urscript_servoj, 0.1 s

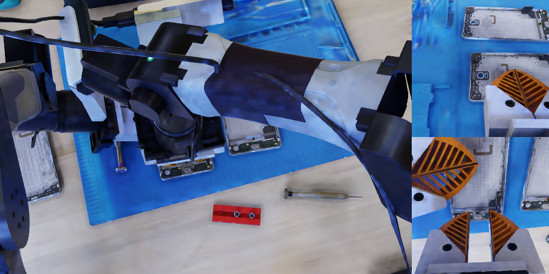R joints 47 118 91 -64 -1 52, 256 36 36, -2 -2 -100, -7 -100 2, 25. L joints -5 122 66 -29 62 85, 339 48 17, -5 -88 -47, -100 6 0, 0. Camera 28 71 771, 32 -9 -94, -27 -96 0
servoj([0.8239, 2.0598, 1.5924, -1.1154, -0.0105, 0.9008]) # right
rq_move(188) # right
servoj([-0.0911, 2.1351, 1.1485, -0.5108, 1.0866, 1.4851]) # left
rq_move(255) # left

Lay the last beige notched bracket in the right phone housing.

servoj([0.7754, 1.9672, 1.5200, -1.1189, -0.0123, 0.9936]) # right
rq_move(187) # right
servoj([-0.0940, 2.1395, 1.1642, -0.5334, 1.0443, 1.4851]) # left
